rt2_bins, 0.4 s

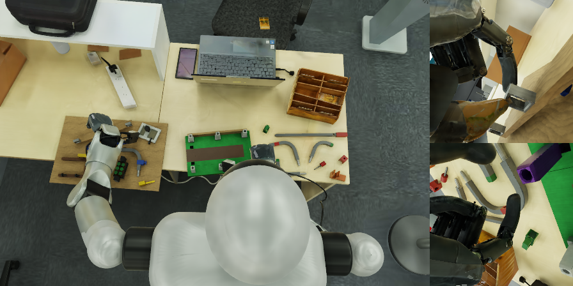R 336 -98 74, 1 -9 -100, 99 14 0, 35, tips 26 106 127, 18 148 136, 2 107 74, -19 110 78, -39 109 74. L 454 523 49, -19 60 -78, -94 -34 -3, 9, tips 56 -118 110, 55 -135 126, 28 -105 67, 7 -114 72, -12 -119 68. Camera -21 46 1323, 33 1 -94, 3 -100 0

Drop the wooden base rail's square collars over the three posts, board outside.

0 118 107 162 196 158 138 142 128 128 128 128 128 128 128 128 128 128 128 128 128 128 128 131 93 179 58 147 135 255 128 128 128 128 128 128 128 128 128 128 128 128 128 128 128
